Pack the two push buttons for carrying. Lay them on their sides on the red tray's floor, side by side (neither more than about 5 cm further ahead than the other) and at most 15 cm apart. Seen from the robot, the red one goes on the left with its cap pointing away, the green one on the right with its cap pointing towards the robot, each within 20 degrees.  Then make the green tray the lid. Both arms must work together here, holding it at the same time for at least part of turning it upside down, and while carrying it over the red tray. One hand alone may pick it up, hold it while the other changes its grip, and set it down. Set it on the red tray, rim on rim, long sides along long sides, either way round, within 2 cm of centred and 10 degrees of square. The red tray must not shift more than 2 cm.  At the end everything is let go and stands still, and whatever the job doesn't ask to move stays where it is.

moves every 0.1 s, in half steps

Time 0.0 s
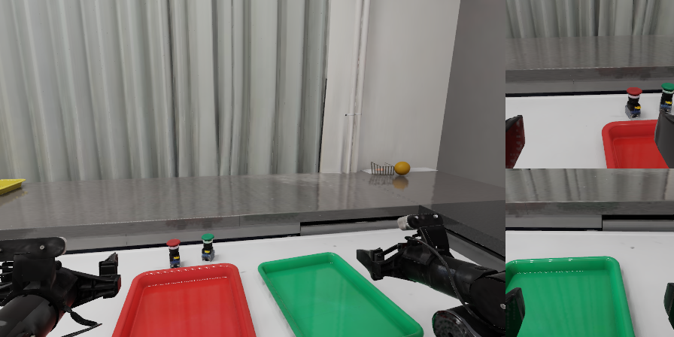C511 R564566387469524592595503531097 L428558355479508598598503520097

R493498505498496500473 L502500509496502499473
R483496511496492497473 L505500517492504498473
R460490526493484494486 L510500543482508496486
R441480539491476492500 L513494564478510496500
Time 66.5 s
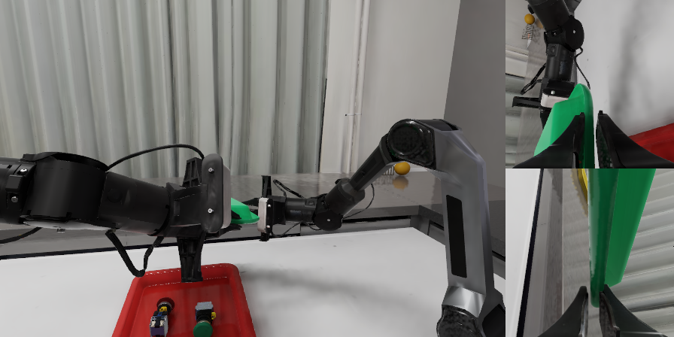C511 R483556417408507539503403525007 L492539350561538569505585448009

R498494498 L497498505
R498496498 L495498505
R498498498 L497498504
hold
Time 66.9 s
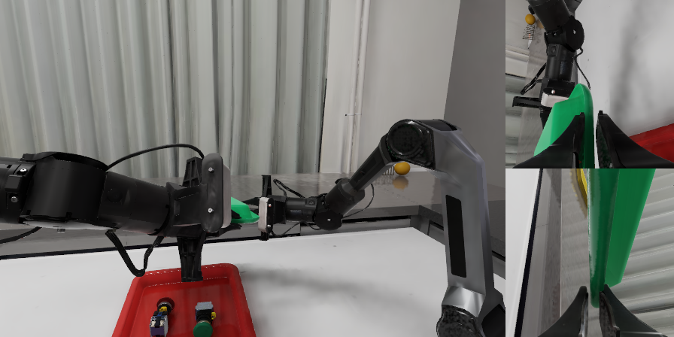C511 R483555417408507538503403524007 L492539350561538569506585448009

hold
hold
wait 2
L498500500500500500523
L498498500500500500523
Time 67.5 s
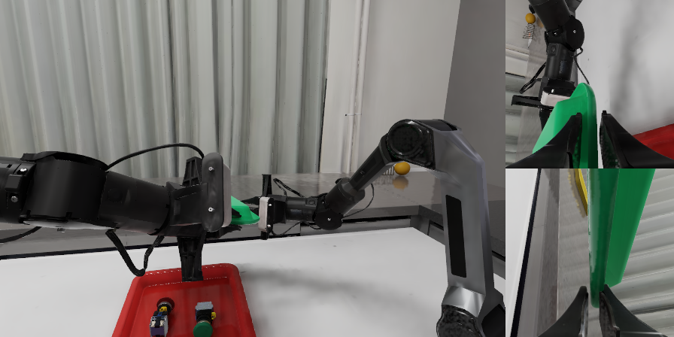C511 R483555417407505537503402522007 L492539350561538570507585448022

L500500500502502502517
R502506500492502498494 L500502500505502505500
R502508500492502498494 L502502500505504505500
R502508500492502498494 L500502500503502505500
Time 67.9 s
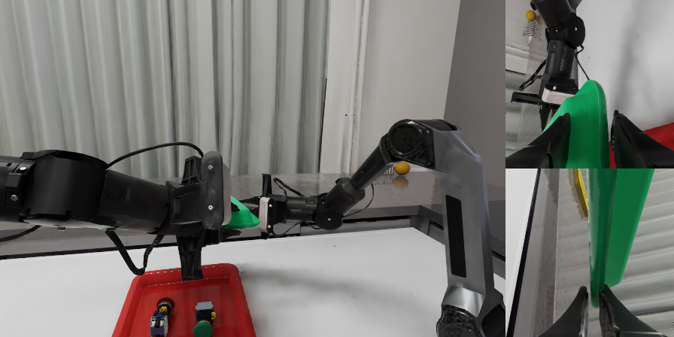C511 R483555417407505537503402521007 L491538350560538570507585448031

R502506500494502499494
R502504502 L503500496
R504504503 L503500496
R504502503 L496496489
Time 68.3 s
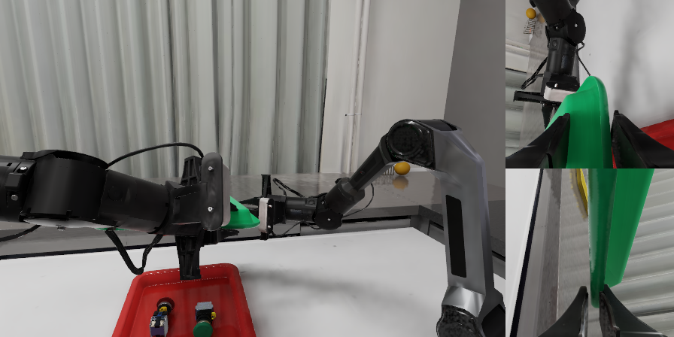C511 R483555416407506537502402522007 L491539351559539571506586449031

R504502503 L490492480
R503500505 L482488470
R503500505 L473482464
R502514502505502495494 L473480472
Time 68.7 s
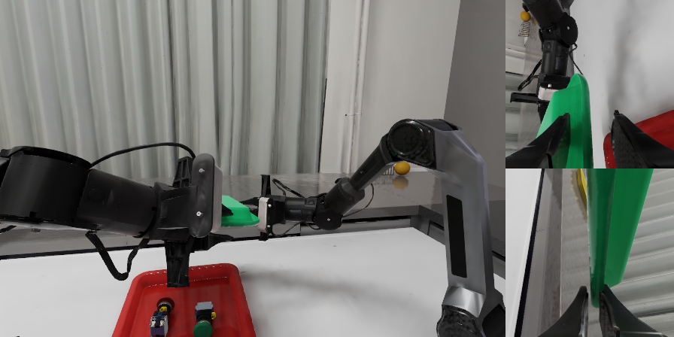C511 R482555416407506536503403524007 L488538345560541569503585448031

R498530498513502488494 L477480483
R496558491525500479494 L487484493
R491582484530498472494 L494488499
R488596479533496468494 L497488504
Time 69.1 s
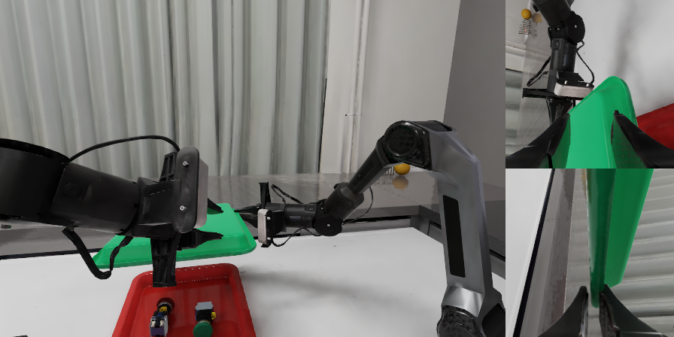C511 R482563415408511538493401513007 L486537343559541569504585447031

R488592477533496468494 L502490502
R490572480526496475494 L502490502507500497500
R491558484520496482494 L502490502
R493552486515496487494 L499492504
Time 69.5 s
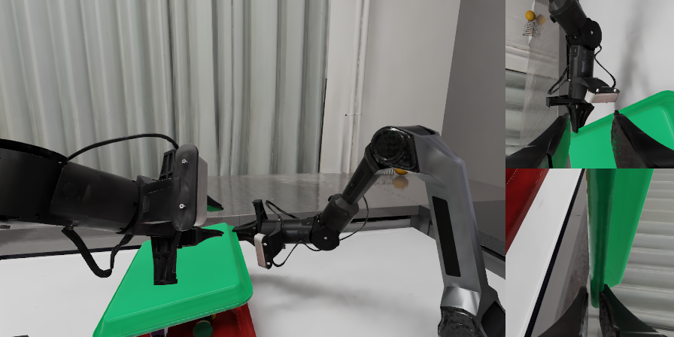C511 R482574412410518539481402501007 L486535344560539570505585448031

R492548488515496489494 L500498502
R493536486512494492494
R493528486509494496494
R494524489507494497494
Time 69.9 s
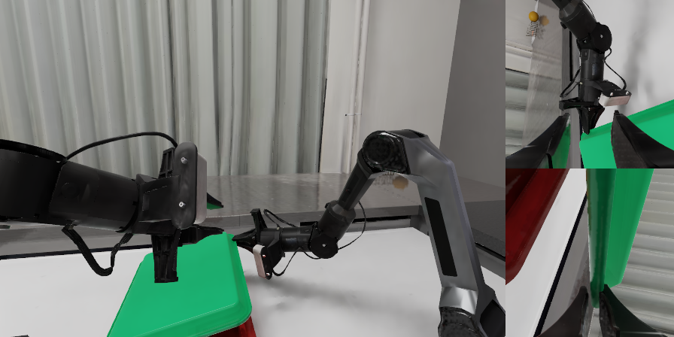C511 R481580412411520540477403498007 L486535344560538570506586449031

R494524489507494497494
R495524487507494497494
R495520487506492499494
R495518487504492499494
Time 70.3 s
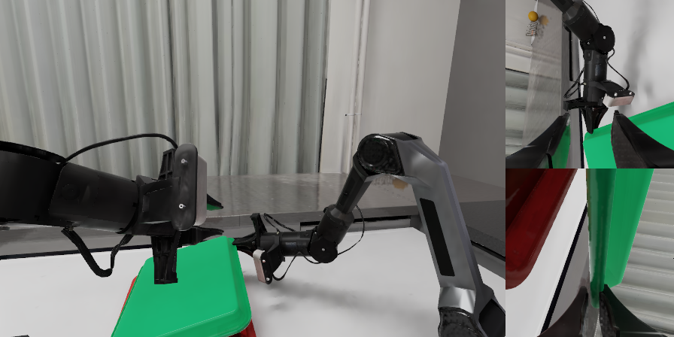C511 R481583412411521540476403497007 L486535344560538571506586449031

R493516486504492499494
R493514486504492499494
R493510486506492499494
R495506487506494499494
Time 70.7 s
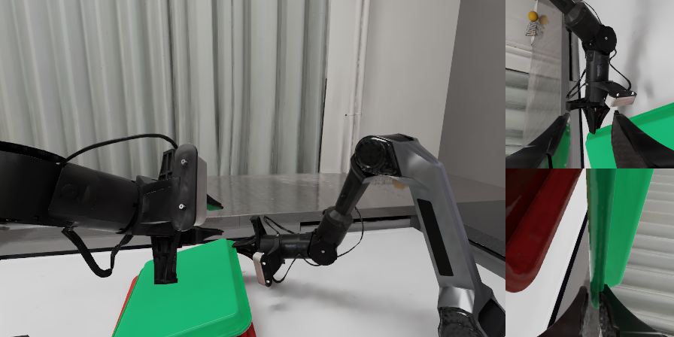C511 R481584412411521540476403498007 L486535344560538571506586449031

R495504487506494499494
R495504487506494499494
R495504487506492499494
R494504489504492499494
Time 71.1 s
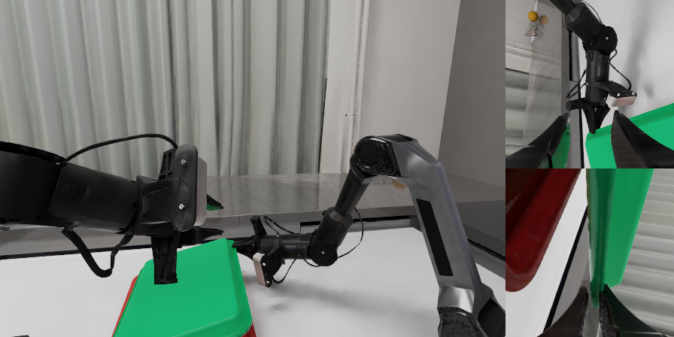C511 R481584412411520540476403496007 L486535344560538571506586449031

R496504491502494498494
R497504493
R499502496
hold
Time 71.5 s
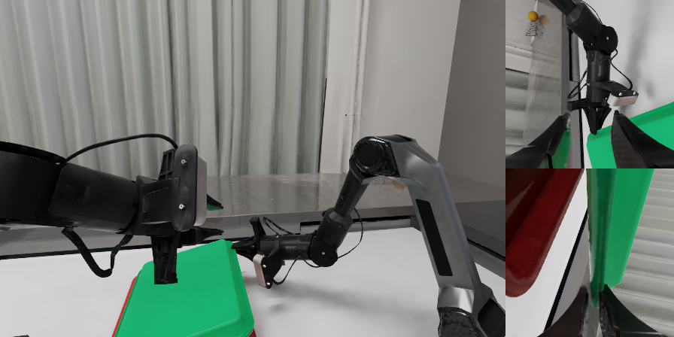C511 R481584411410520538477403495007 L486535344560538571506586449031

hold
hold
R500502500500500500514
R500502500500500500507
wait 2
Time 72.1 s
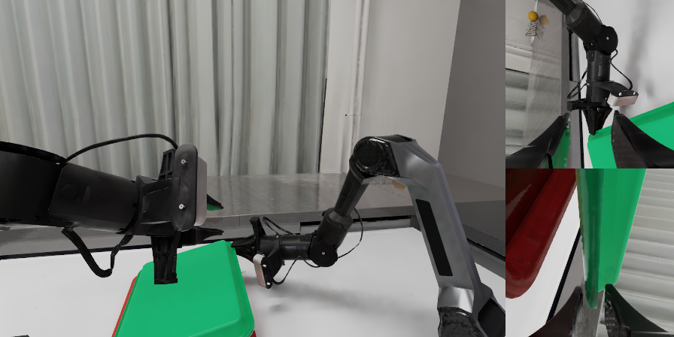C511 R481584411410519538477403495014 L486535344560538571506586449031

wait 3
R500506500501500494500
R502510500502500488500
R504524503505500475500
R504532503509502465500
